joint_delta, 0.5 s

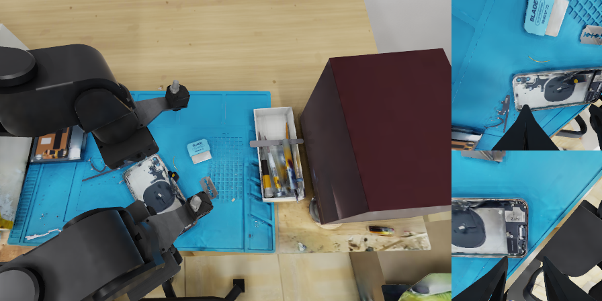R joints -64 7 63 -42 -59 -20 81, 612 -94 32, 6 3 -100, 19 -98 -2, 39. L joints 77 9 -102 11 112 25 -74, 628 46 55, -6 -14 -99, 16 -98 13, 0. Camera 721 -140 459, 10 33 -94, 92 -38 -4

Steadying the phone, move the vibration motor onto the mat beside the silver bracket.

R483482523528489499488501 L490500492503510510520500
